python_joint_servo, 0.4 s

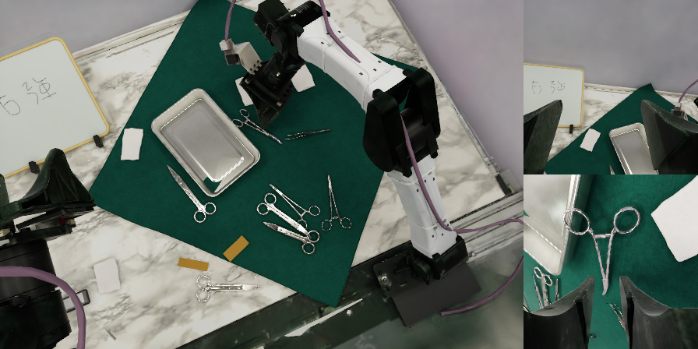R joints 11 142 124 -70 -37 -25, 428 -131 42, -10 59 -80, 57 -63 -53, 28. L joints -19 56 50 13 -14 -12, 358 222 372, 99 -8 12, -10 -97 24, 88. Camera 155 -2 774, 21 -9 -97, -40 -91 0
right.servo_j([0.198, 2.478, 2.160, -1.222, -0.638, -0.436])
right.gripper.move(0.028)
left.servo_j([-0.335, 0.975, 0.880, 0.228, -0.241, -0.209])
left.gripper.move(0.088)

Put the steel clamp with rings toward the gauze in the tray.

right.servo_j([0.219, 2.454, 2.090, -1.127, -0.622, -0.402])
right.gripper.move(0.029)
